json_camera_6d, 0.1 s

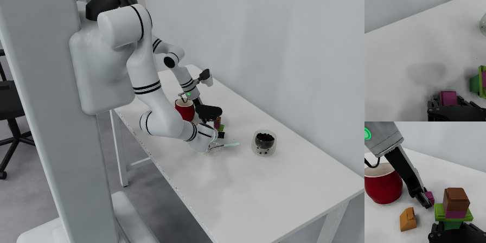R 138 50 1295, 23 2 97, 96 14 -23, 31. L 109 0 1367, 42 77 49, -6 56 -83, 45. Camera 780, 0 -83 -56
{"right": {"position": [0.138, 0.050, 1.295], "rotation": [0.143, -0.990, -0.015, 0.962, 0.143, -0.234], "gripper": 0.031}, "left": {"position": [0.109, 0.000, 1.367], "rotation": [0.907, -0.315, -0.279, -0.060, 0.559, -0.827], "gripper": 0.045}}

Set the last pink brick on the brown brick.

{"right": {"position": [0.138, 0.050, 1.295], "rotation": [0.142, -0.990, -0.015, 0.962, 0.142, -0.234], "gripper": 0.019}, "left": {"position": [0.111, 0.000, 1.364], "rotation": [0.904, -0.322, -0.282, -0.059, 0.558, -0.828], "gripper": 0.018}}
